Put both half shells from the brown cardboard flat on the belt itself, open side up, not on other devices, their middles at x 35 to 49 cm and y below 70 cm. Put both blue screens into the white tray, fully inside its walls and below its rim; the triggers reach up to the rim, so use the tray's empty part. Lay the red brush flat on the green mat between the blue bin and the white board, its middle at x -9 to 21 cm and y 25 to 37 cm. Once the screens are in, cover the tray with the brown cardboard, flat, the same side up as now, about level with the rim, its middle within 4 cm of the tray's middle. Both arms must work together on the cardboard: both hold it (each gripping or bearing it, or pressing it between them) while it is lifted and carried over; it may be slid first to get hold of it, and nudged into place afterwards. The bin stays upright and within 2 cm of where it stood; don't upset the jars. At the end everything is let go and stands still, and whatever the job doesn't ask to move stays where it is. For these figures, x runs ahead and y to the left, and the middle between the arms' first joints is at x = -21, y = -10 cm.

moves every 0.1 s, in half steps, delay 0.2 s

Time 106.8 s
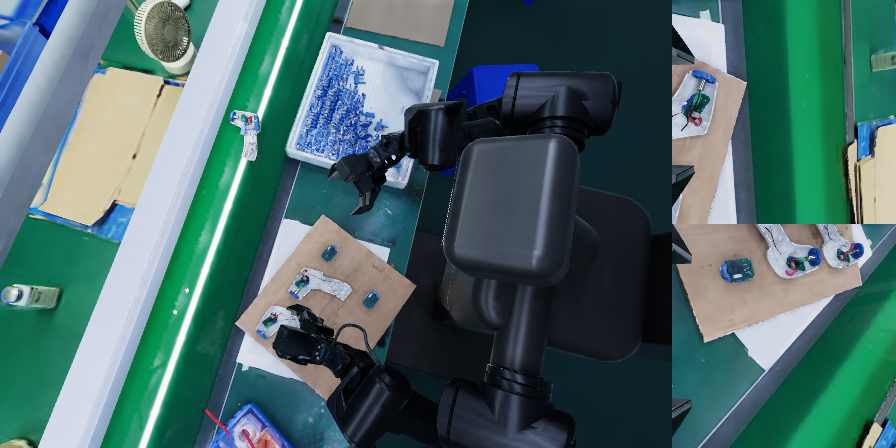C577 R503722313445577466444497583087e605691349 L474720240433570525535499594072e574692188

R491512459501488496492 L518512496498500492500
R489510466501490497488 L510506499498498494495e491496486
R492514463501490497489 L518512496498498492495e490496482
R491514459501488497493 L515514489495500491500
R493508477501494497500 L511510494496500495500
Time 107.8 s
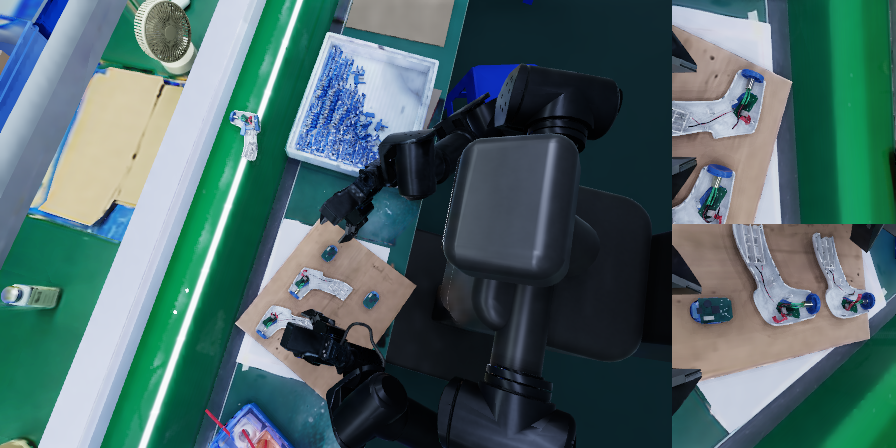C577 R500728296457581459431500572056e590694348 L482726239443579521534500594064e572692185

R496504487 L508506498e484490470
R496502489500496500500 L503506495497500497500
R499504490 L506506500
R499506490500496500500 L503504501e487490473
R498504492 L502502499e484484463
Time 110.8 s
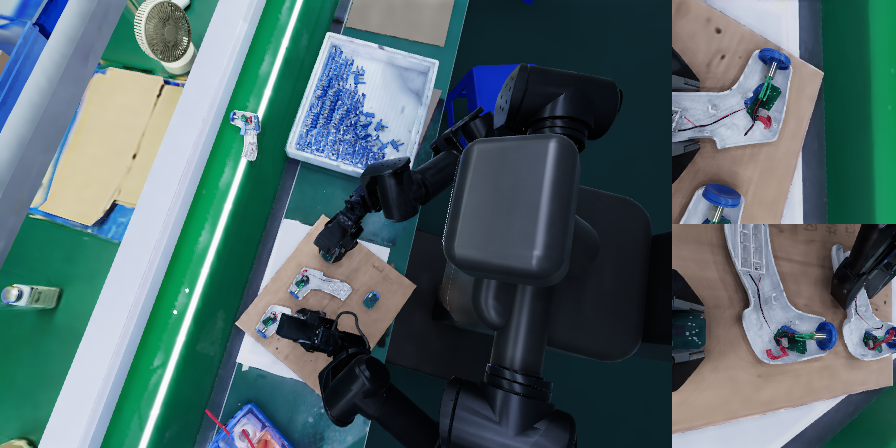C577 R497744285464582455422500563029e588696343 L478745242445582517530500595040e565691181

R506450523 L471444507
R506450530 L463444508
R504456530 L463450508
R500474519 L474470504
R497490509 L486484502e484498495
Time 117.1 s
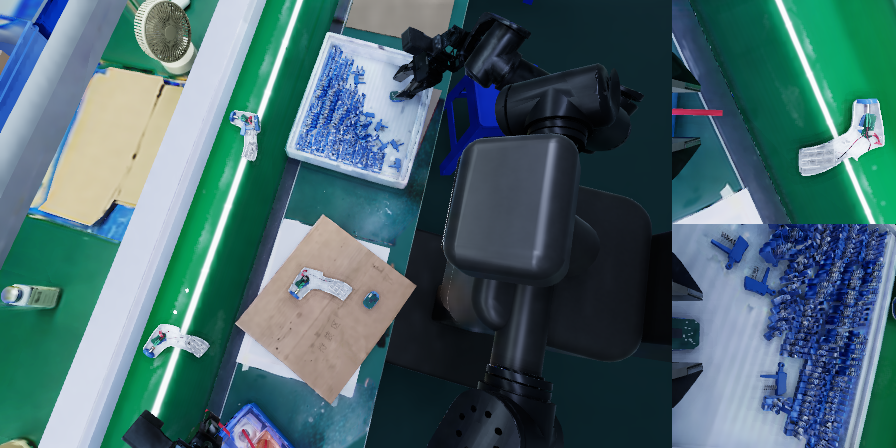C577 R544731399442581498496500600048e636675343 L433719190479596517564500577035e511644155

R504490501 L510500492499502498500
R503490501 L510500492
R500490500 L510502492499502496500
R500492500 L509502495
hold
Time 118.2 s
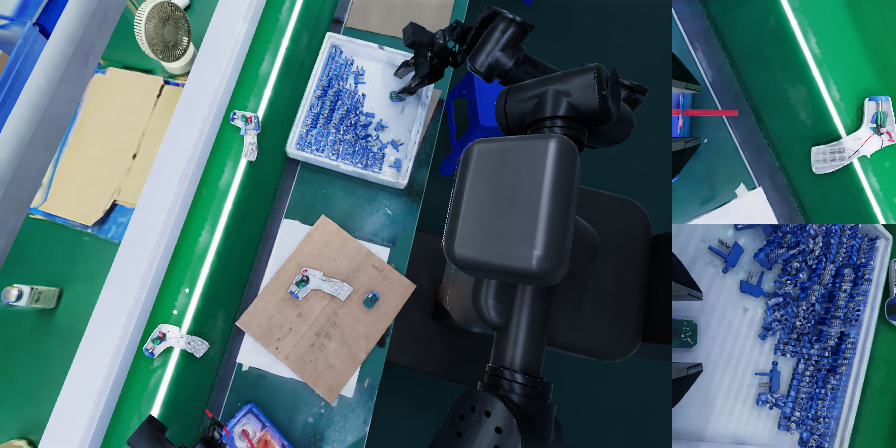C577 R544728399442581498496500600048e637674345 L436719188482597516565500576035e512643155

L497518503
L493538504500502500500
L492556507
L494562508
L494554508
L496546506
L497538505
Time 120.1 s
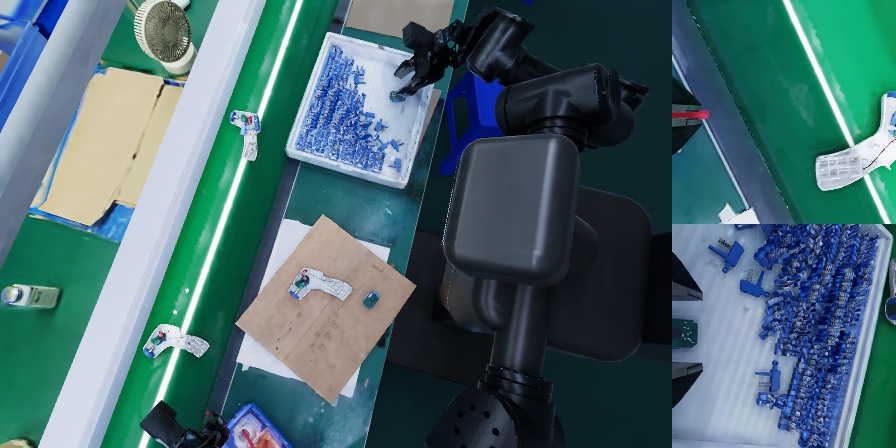C577 R544728399442581498496500600048e637674345 L432732190482597516566500575004e509649160

L471462528
L484480516
L492492507
hold
hold
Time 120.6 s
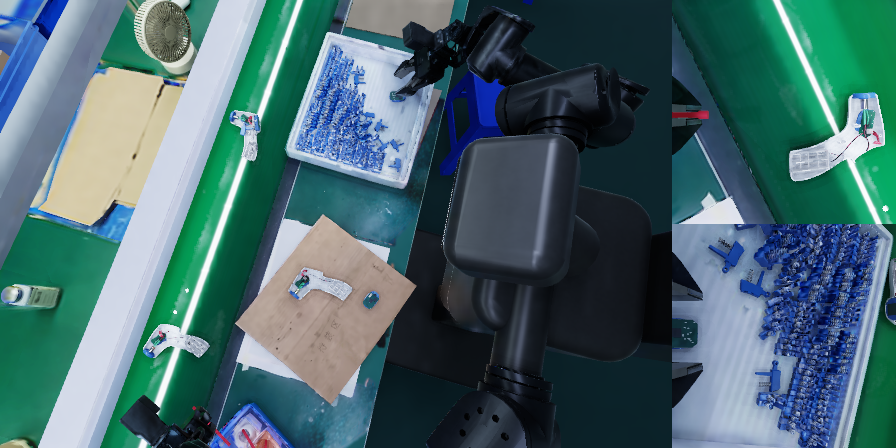C577 R544728399442581498496500600048e637673345 L428726194482597516566500575004e506648162

L499498503
L499498503
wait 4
R498500488500494500500 L516502518
R496500476502488499500 L532504534
R493502458502482499500 L547508546
R491502448501476497500 L552510548500504500496
R492502442501474497500 L555510552
R492502442503472497500 L555510552
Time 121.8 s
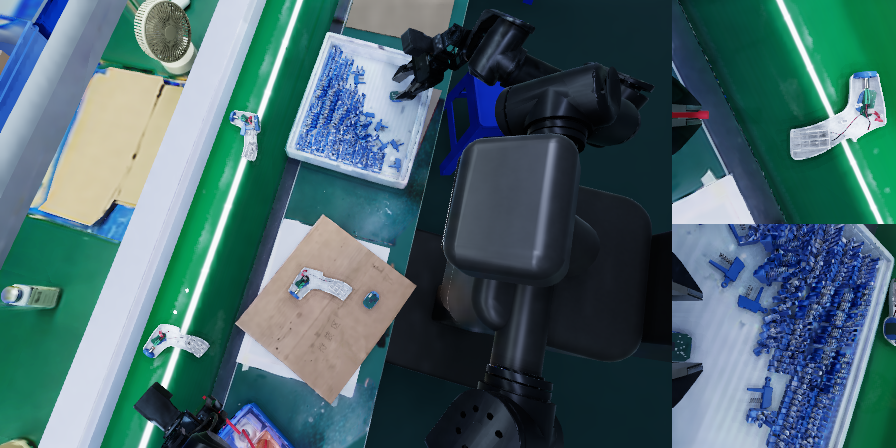C577 R543727392443582493485498599048e639671345 L436727202481597516566500575004e508651161

R491502440503472497500 L557510547
R492502442503472497500 L562510541e517500486
R491502440502472499500 L567508518e524480471
R491502440502474499500 L568506488497502499496
R493502441501474497500 L568506471
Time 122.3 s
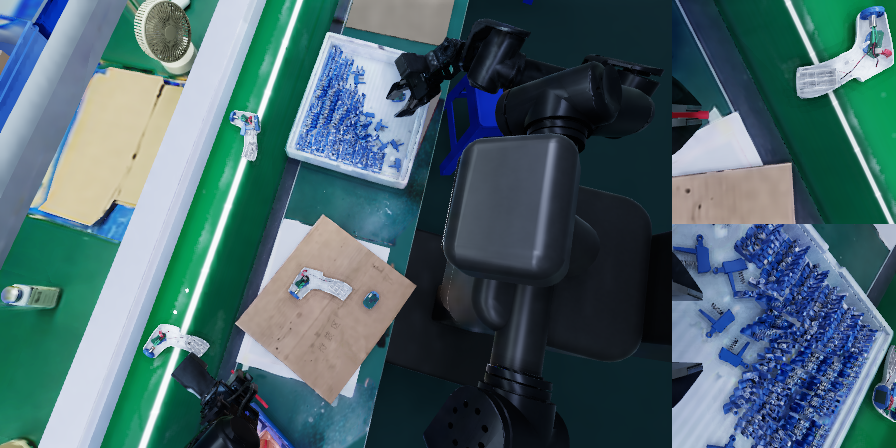C577 R540727377447583482460495591048e641666349 L452729212482597517567499574004e514651157

R491502440503472497500 L565504462
R492502442503472497500 L564504452498502501496
R491500440501472497500 L564504452
R492500442501472497500 L569504454
R491500440504472499500 L569504454
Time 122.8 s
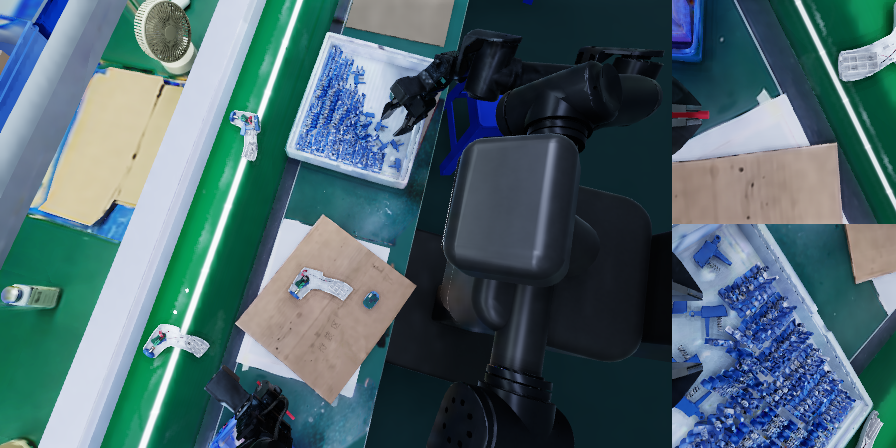C577 R537727365453584473441493581048e641663354 L465729205481596518568500574004e523639148

R491500440504472499500 L571506452497504497496
R491500440502472499500 L572506451497504497496
R492500442501472497500 L567518455
R490500442503472497500 L566528457
R487498441504472499500 L548550472
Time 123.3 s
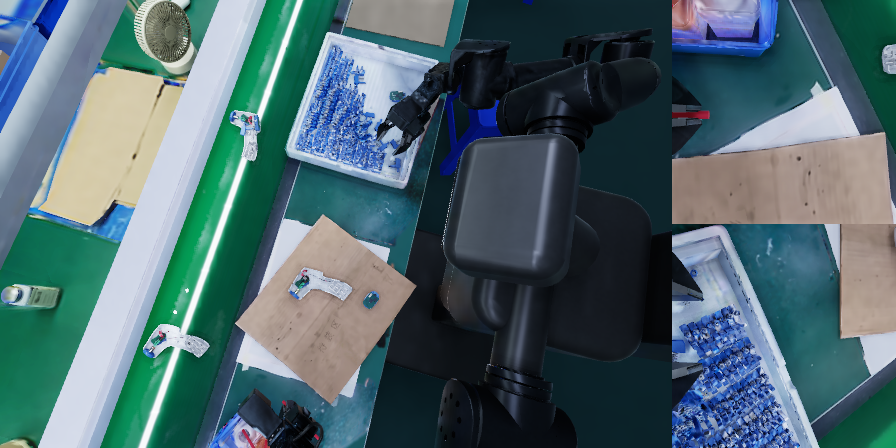C577 R535727350463586465422492563048e637660363 L481730193480596518569501573004e529621143

R489498440502472499500 L529566484
R490498442502472499500 L513568496
R488498443504472499500 L508562498
R488498443504472499500 L502550499
R488498443502472499500e450516529 L504540499
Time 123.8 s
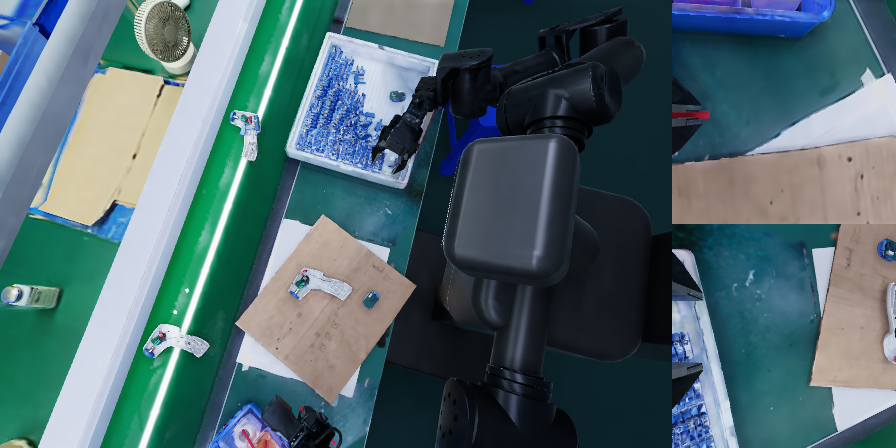C577 R533726336473588460410491543048e628661372 L486745191482597517569500572004e529624143

R488498443502472499500e449520525 L503522497499500498520
R488498443503472501500 L503508497499500498520
R486498444504472501500 L499502498500500500516
R488500443504472499500 L500500500500500500505
R485498442503472501500 L500484500503508501500
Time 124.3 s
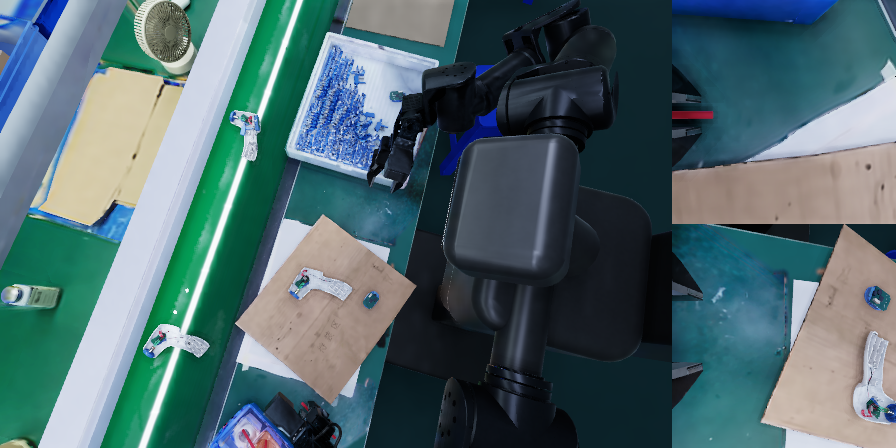C577 R531727323483589458403492522048e617665378 L486748191482597517569500572022e529628143

R485500446503472501500 L500468500504516501500
R486500444503474501506 L499448504504528501500
R486500444503474501506 L498438513507536502500
R487502441502472499507 L488446533509538503506
R485502442504472499500 L488464546509536503506
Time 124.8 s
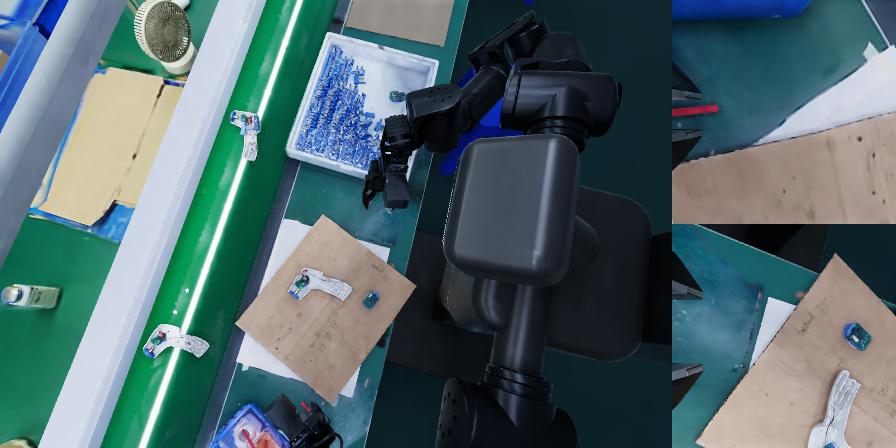C577 R529727310494590458400492498052e603673377 L486740192486596525581497558023e529623143

R485502442503474501500 L484480562511536503510
R486500439503474501500 L483488571511536503507
R490502442504474499500 L483490577511534503511
R487502441502472499500 L483488577511534503508
R486502444503472501506 L481488578511534503511
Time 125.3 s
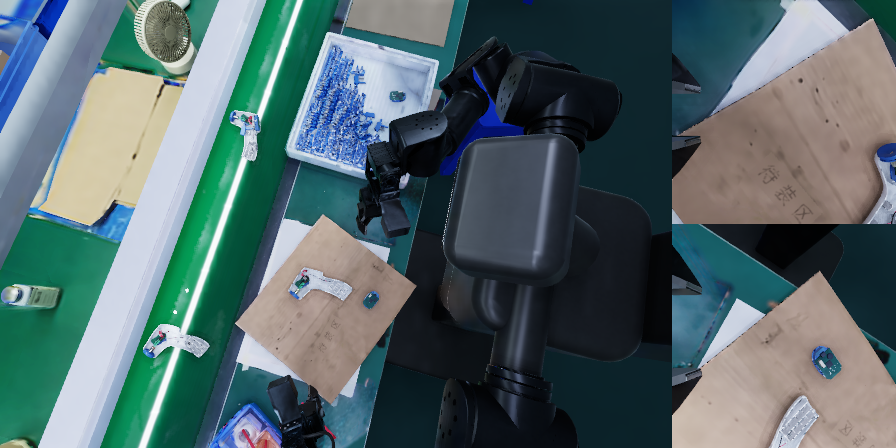C577 R527728296505592461403494475056e590682370 L484735206495593535596494528036e528626144

R486502444503474501506 L481488576511534503507
R489502440502474499506 L481490576511534503510
R490502442504472499500e423506477 L480490574511534503507
R488502443504472501500e417498479 L481490576511534501511
R483500449505472503500 L482490573511534501508e484576535
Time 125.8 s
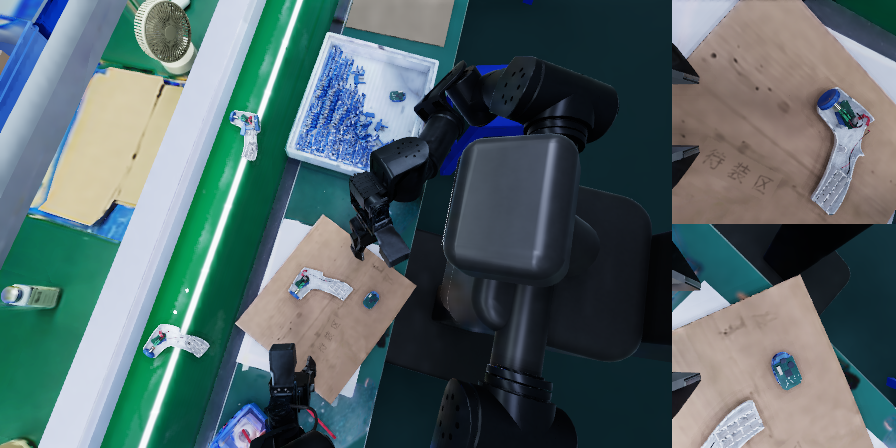C577 R526729282515592465412496453063e576687362 L480733224508590543600494495050e526643147

R486500446504472501505 L481490576511534503511
R488502445504474499505 L482490573511532503507
R493502465502484499500e443486487 L487494544507520502500
R493502471503486501500e441480494 L487494538505516503507
R489502474505482503500 L488496540504520501507
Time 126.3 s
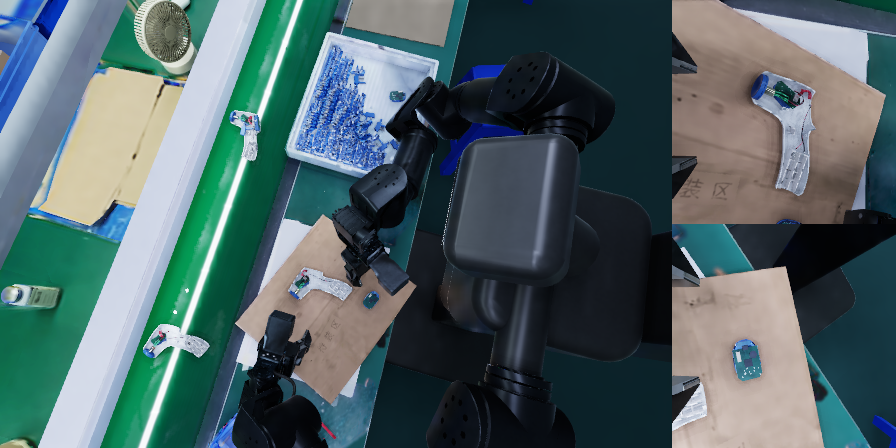C577 R524730270522593471424498436068e560688355 L477731241520586547594496467063e521658156

R492500469503482501500 L490494545506520500505
R495500478502490499500 L490496526504512501500
R496502482502492499500e461480496 L492496521503510501506
R499502484502492499500e456474500 L494498519503510501506
R492500490503490503500 L494496521504510501500
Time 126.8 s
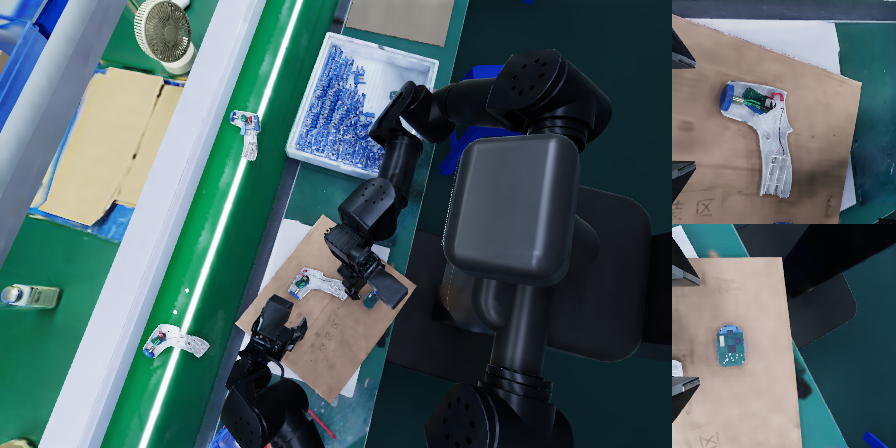C577 R523730263526593475431500427068e550685351 L475730249526585546589498454072e517663162

R494500489503492501500 L494498515503508501500
R497502490 L496498514501506502500
R499502490500496500500e472480499 L497498511501506502500
R499500492500494500500e467476502 L497498511502506499500
R492500496503494503500 L497498509502506499500
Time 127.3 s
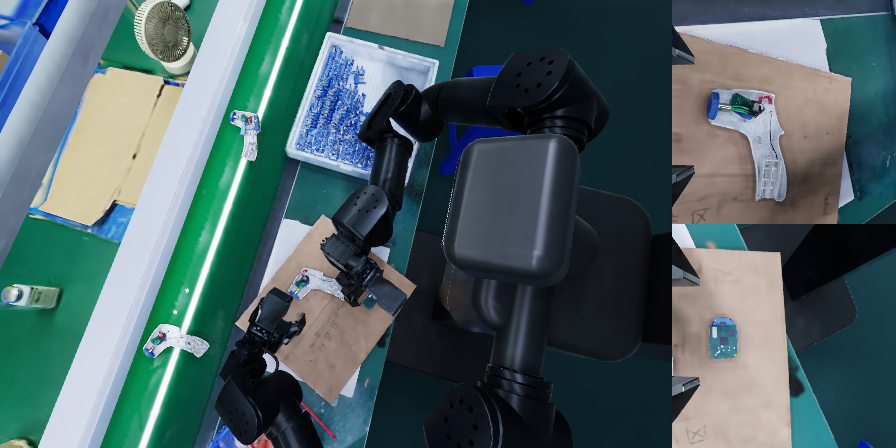C577 R522731261527593476434500424068e545682350 L475730252528584546586499448074e515665165

R496500493503494501500 L495498512503506501500
R500502494 L496498508
Re485488501
Re489488504
R497500503
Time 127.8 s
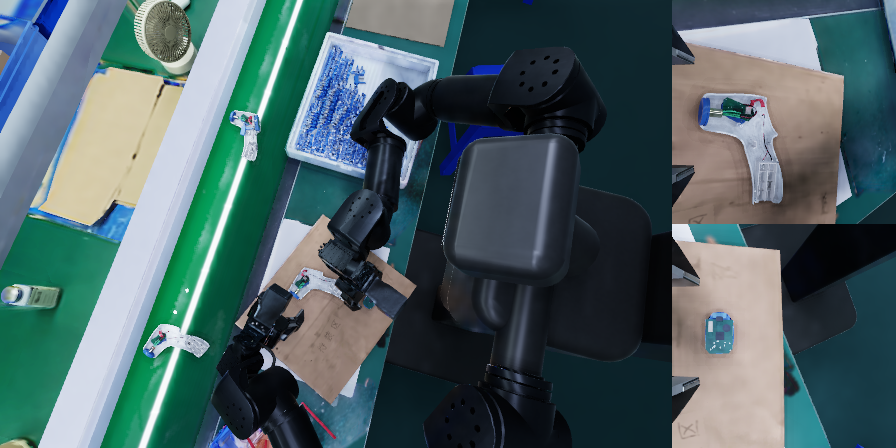C577 R522731260528594478437500422068e541679350 L474730254530584546584500445074e514666167

hold
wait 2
R505518496 L507518508
R510534492501502502500 L514536517500498500500
R518550490 L523552524499496498500
R521554487499502498500 L525558525
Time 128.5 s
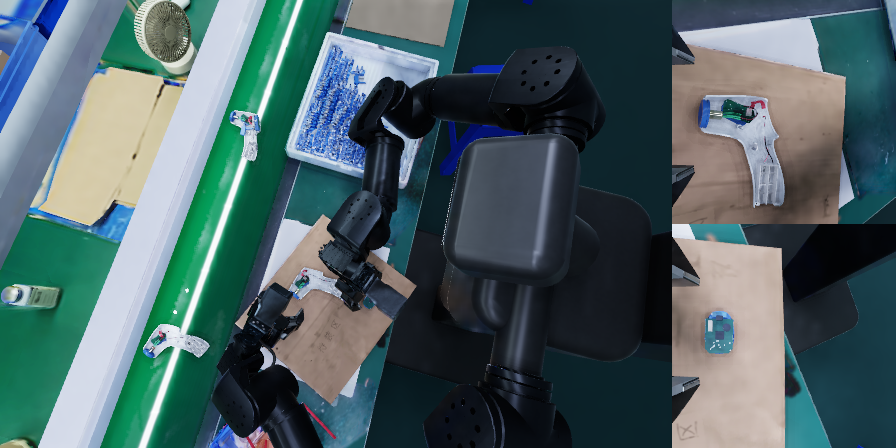C577 R522734259526594478437500422068e540679350 L474733256529584546584501446074e514667168

R518548490 L523552524
R516540491 L519544519
R514534491 L514536517
R511532490 L514532517
R506520494500500500462 L509520510500498500460
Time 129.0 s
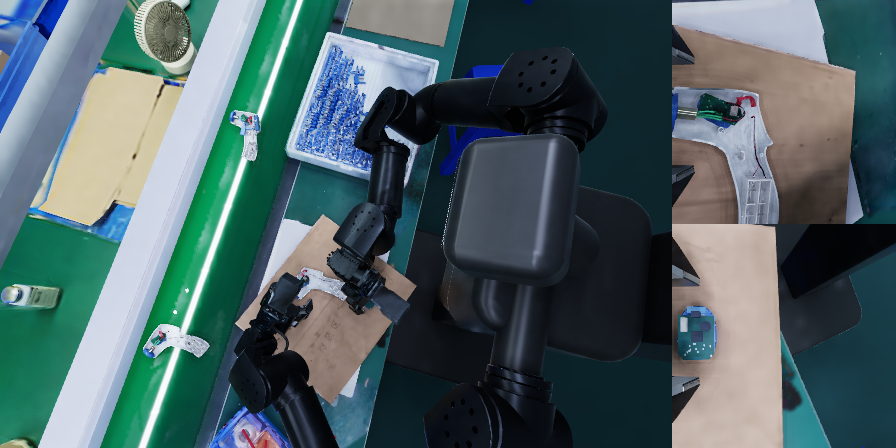C577 R525744257526594478436500423068e543682348 L479744261529584546585500447074e515672172

R503508497500500500462 L507508502500498500460
R501502497500500500473 L504502499499498498464
R501500497500500500488 L502500499500500500483
R501500497500500500488 L502500499500500500484
R502500499500500500488 L500500500500500500484
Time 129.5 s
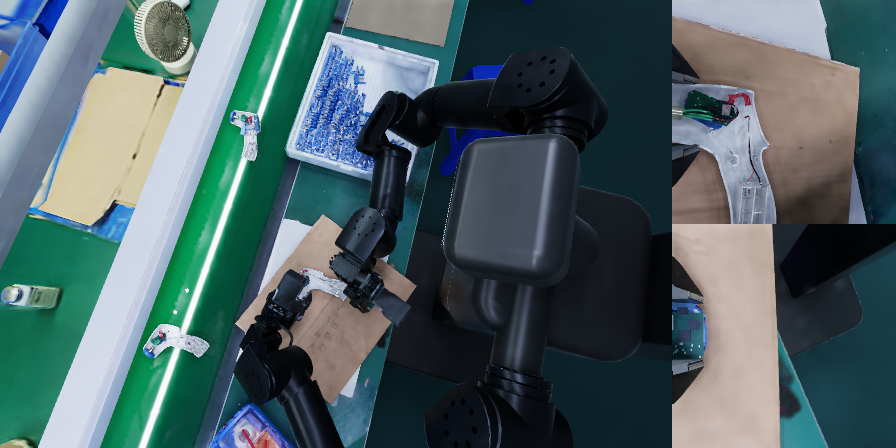C577 R526747256526594478436500423043e544682347 L480746263529584546585500447045e515674173

hold
R500488500 L500488500
R501474502 L500474500
R502458514 L487458504
R500448525 L471448507
R499450530 L463446510
R501456529 L465452509
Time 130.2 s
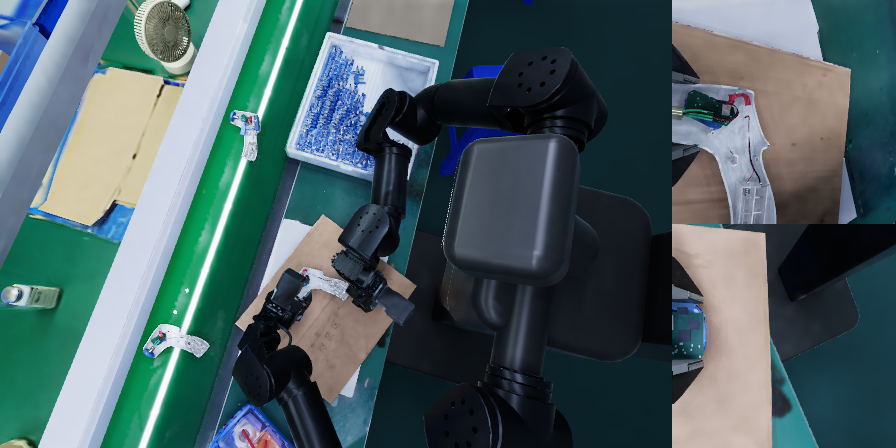C577 R528740258527594478436500423043e544682349 L478740263530584546585499447045e514673173

R500476519 L480472509
R496490508 L492486507
R495498504 L499496503
R496498501 L499496503
R496498501
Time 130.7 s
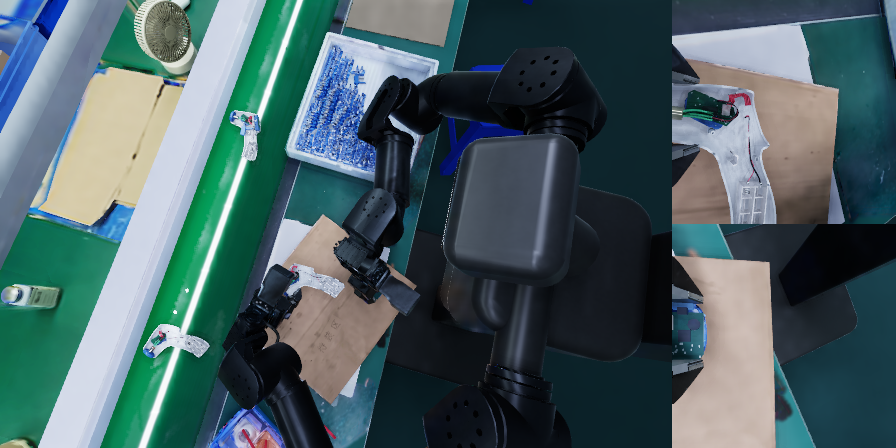C577 R528735262526594478436500423043e544680353 L474734264529584546585500447045e512671174

R496498501
R496498501
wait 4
R502498520500510500490 L485502501500492500490
R504496539500518500490 L473504500500482500490
R508496556499524498490 L454508500500472500490
R508494565499526498490 L446510501500466500490
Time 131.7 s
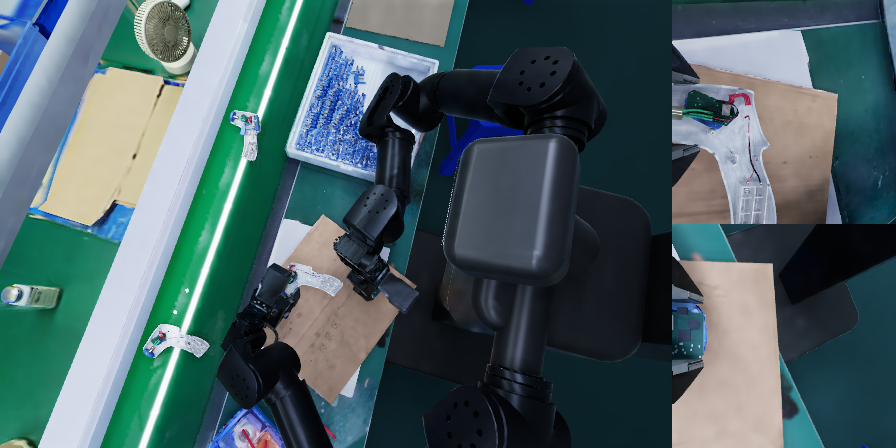C577 R528734266524594477431500427043e547679357 L471734264526584548588500452045e511672175

R508494571500528500490 L442512502500462500490
R510494570500530500490 L442512502502462499490
R510496570499530498490 L442512502501462497490
R510496570500528500490 L439512501499460498490
R510496570500528500490 L440510503500462500490
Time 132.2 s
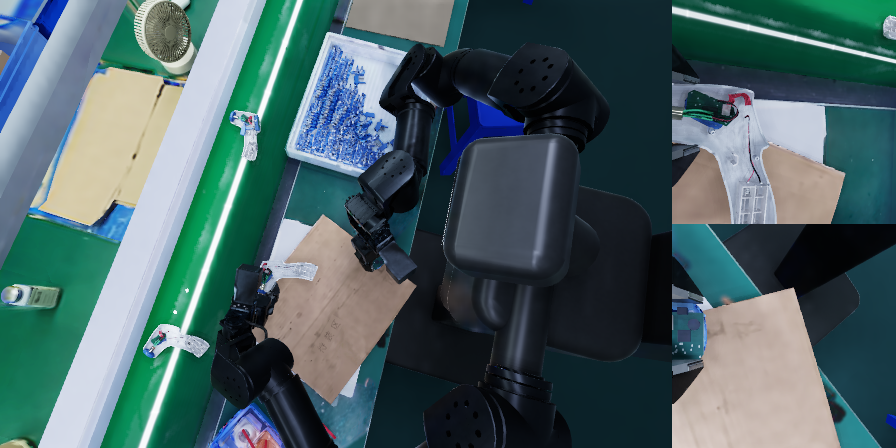C577 R529732283518594471415500447043e560676371 L456736265509584554599500484045e511674179

R512494570499530498490 L439510501500462500490
R511494572501530497490 L439510501500462500490
R510494570502528499490 L438508503500462500490
R510496570500528500490 L438508503500462500490
R511496572500530500490 L437508502500462500490
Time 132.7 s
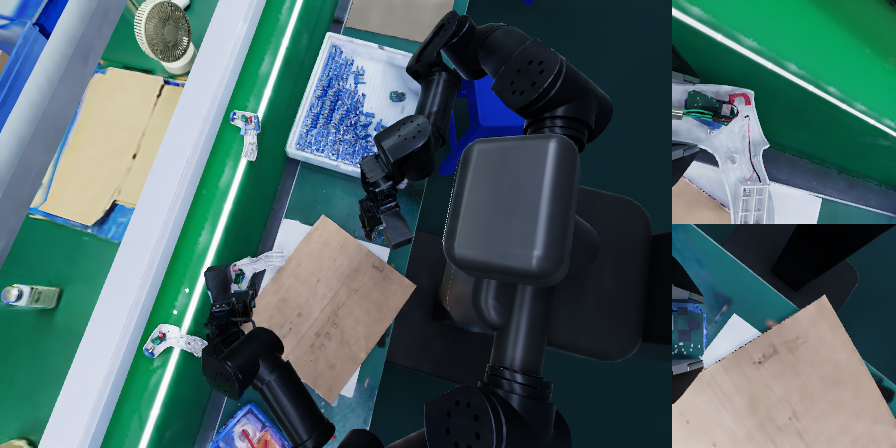C577 R530730300510594467405500470043e574668383 L440739265490584553598500518045e510678188

R510496575502530499490 L437508502502462499490
R511496572502528499490 L435508502502462499490
R509498573502528499490 L438508503500460500490
R510498575502530499490 L441508505500460500490
R510498575502530499490 L448510509502468499490
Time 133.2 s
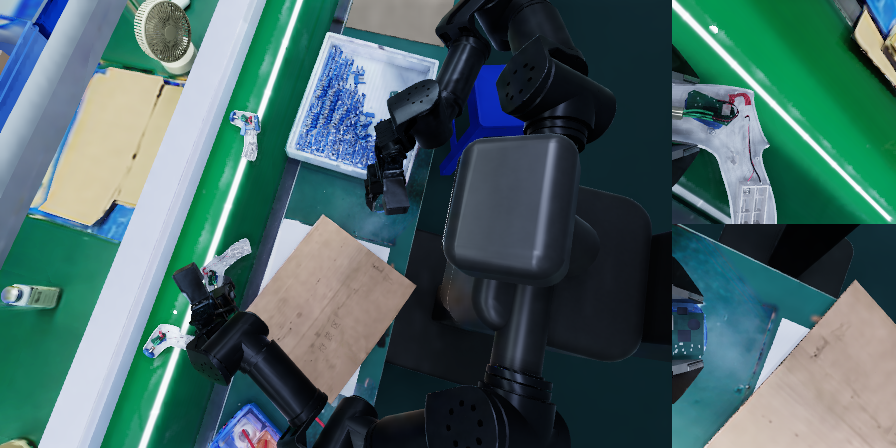C577 R532729318501594465400500496043e588655392 L424742266472584547586500551045e507681201

R510500575502528499490 L452514507500476500490
R510502575502528499490 L461524515500488500490
R509504579502528499490 L466532526
R509502579504528499490 L482536514
R510502581504528499490 L493534504
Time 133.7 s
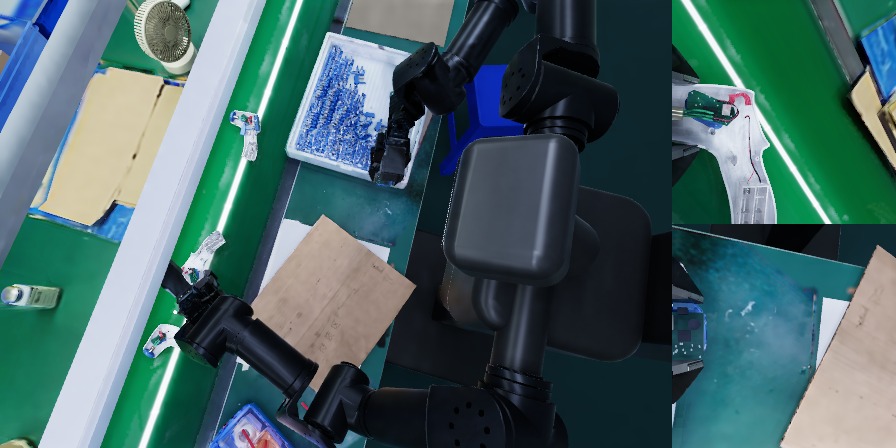C577 R534729336491593465403500525043e596635397 L413747270465583543576499565045e504679213

R508502577502528499490 L499522496498500501520
R510504581504530499490 L501510497498500501520
R511504578503530497490 L499502498498500501516
R508504577502528499490 L500502500498500501505e492492488
R508502577502528499490e496444495 L501492497498498501500e494494481
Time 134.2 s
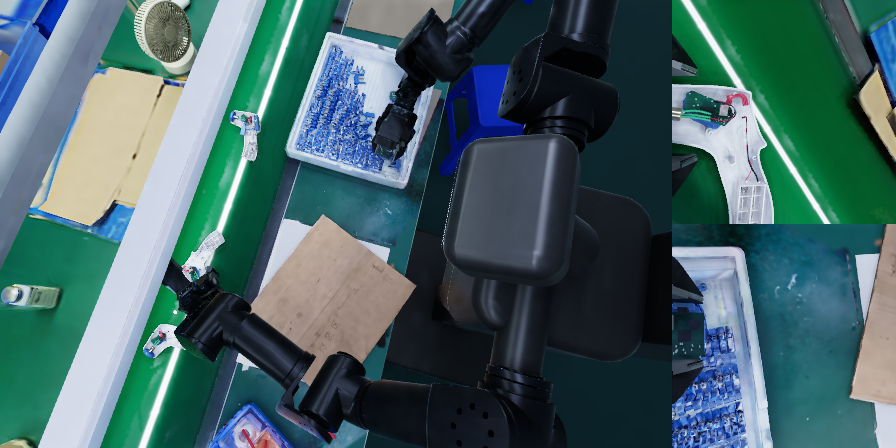C577 R535729354483594469413500549043e598617398 L413751271465583543576499565063e502678216

R511502578501530497490e494450494 L499482485
R515506579503528497490 L504464494501496502500
R515506577504528499490 L508460493503492501500
R512504574502530499490 L514456491503492501500
R510504575502530499490 L520458489503492501500
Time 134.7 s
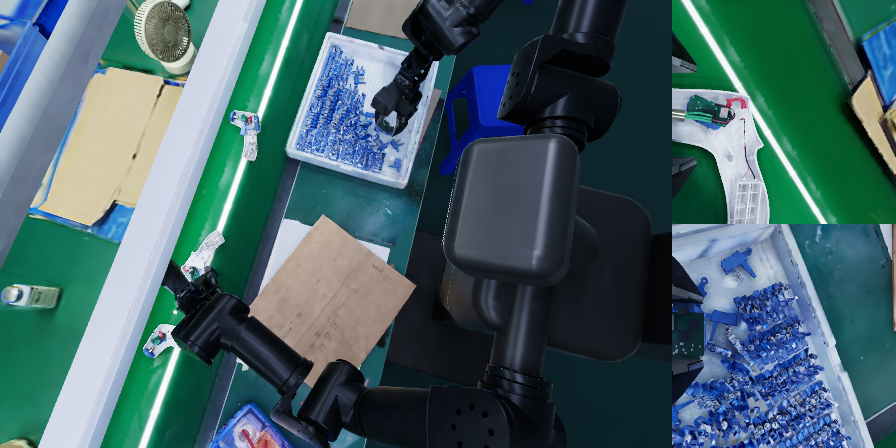C577 R537729371477594474426500568043e598609396 L413744269463583540574500568063e503679212

R508516565502524499490 L530472490503492501500
R509530554502518499490 L539488489502492499500
R507544527500510500490 L545502490502494499507e528520470
R504554507 L543506490502496499507e528518470
R504550494 L544512486499496498508
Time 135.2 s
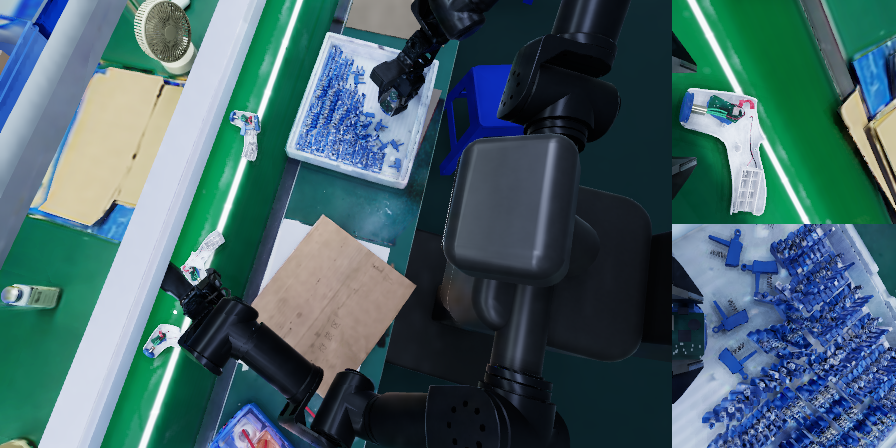C577 R538735385472594480440499580043e599610396 L420737266458582539568500573067e510684207

R505542496 L546512491500496500505
R504524499499500498520 L546512491502496499506
R506512498499502498520 L548512493501496497500
R502504499500500500516 L548512493501494497506
L547510495502496499500
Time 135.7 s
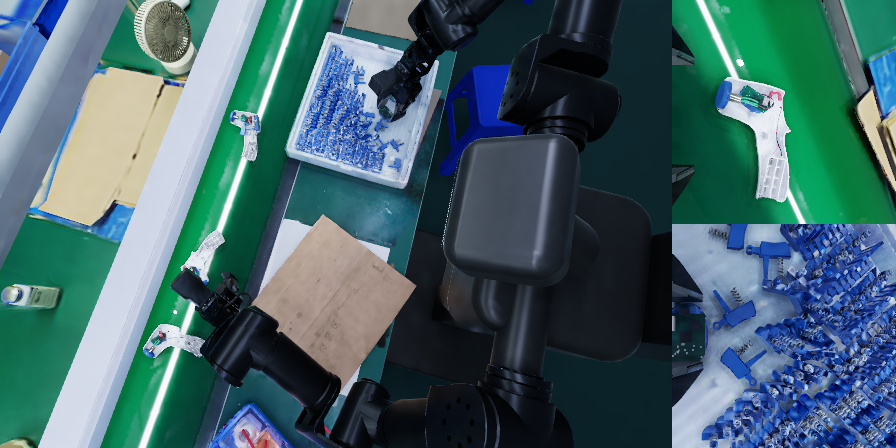C577 R538741385473594480441500580058e599616397 L428739262456582537565501576075e517688203

R504484499 L547510495502496499506e535514478
R504468499 L542510495e529510478
R503466501 L531510492499498498500
R501472502 L524508496
R500476500 L521506501500498500500
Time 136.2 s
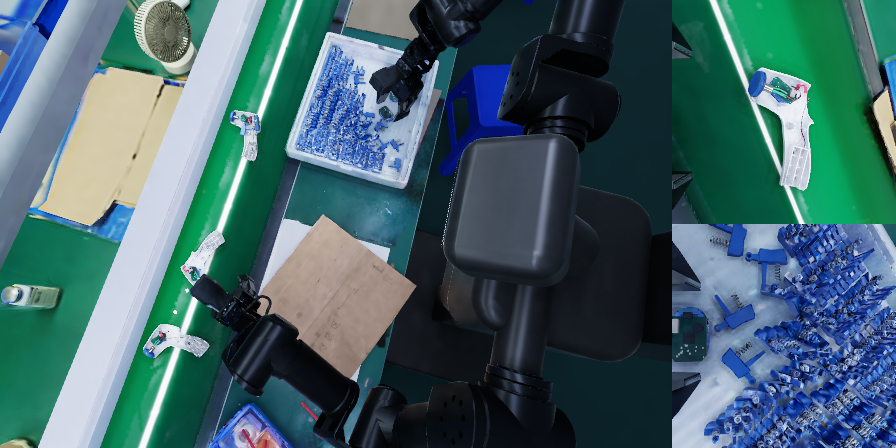C577 R538736385473594480440500580062e599612397 L437740260454582536562500579082e525692200

R500478500 L520504502
R500482500 L520506504e505498484
R500486500 L516504503e500496481
R500488500 L512504498
R500488500 L514504504501500497500
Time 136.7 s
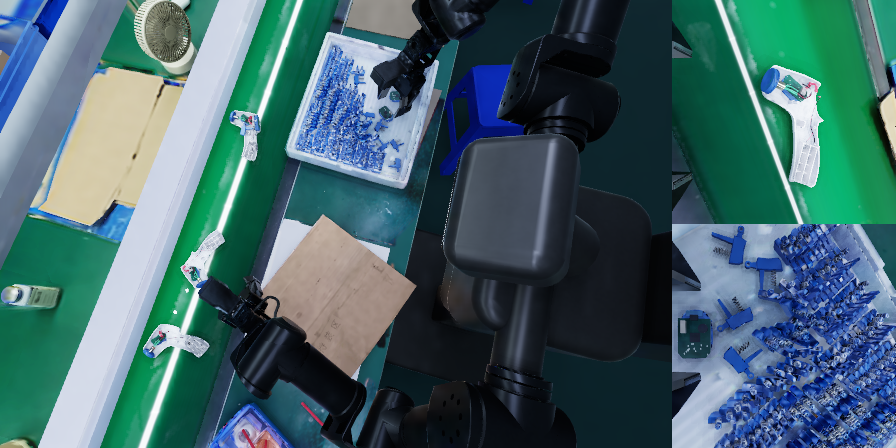C577 R538732385473594480440500580062e599607396 L439740259453581535560501580082e527693199

R500488500 L514504504
R500488500 L514504504
R500492500 L512504505
L510504505e498496488
L508502506e496496489
